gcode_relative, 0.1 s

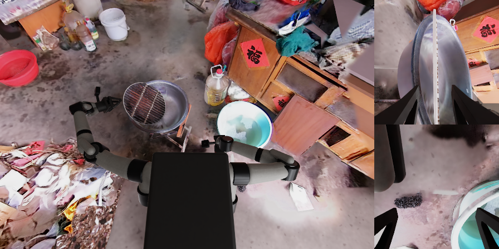R 307 -176 313, 1 1 -100, 100 2 1, 89. L 521 413 485, 60 -71 -37, -13 -54 83, 36. Camera -190 6 1505, 49 1 -87, 3 -100 1

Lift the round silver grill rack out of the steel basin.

T2 G91 G1 X3.7 Y-7.5 Z-1.6 A0.0 B0.0 C-0.1 S35.5
